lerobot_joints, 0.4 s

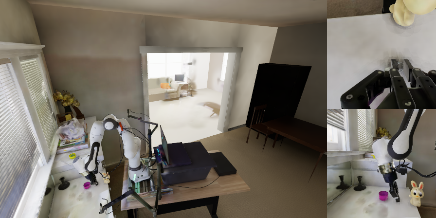R joints -17 18 22 -142 -15 140 8, 371 40 -197, -33 -7 -94, -19 98 -1, 17. Camera -70 1235 1011, -16 -91 -37, -98 18 0
{"j1.pos": -16.7, "j2.pos": 18.3, "j3.pos": 21.6, "j4.pos": -142.5, "j5.pos": -14.7, "j6.pos": 139.5, "j7.pos": 8.0, "grip.pos": 19}

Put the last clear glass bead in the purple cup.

{"j1.pos": -17.3, "j2.pos": 6.5, "j3.pos": 25.4, "j4.pos": -143.7, "j5.pos": -9.5, "j6.pos": 134.0, "j7.pos": 4.9, "grip.pos": 0}
